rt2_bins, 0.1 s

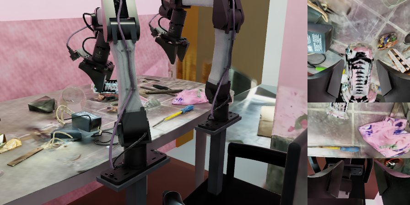R 250 -288 202, 25 3 -97, 9 -100 -1, 65. L 353 32 135, 30 14 -95, 52 -86 4, 69. Camera -558 813 443, 62 -73 -30, -76 -65 0

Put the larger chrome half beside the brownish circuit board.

0 128 128 128 128 128 128 63 130 123 114 128 129 132 174
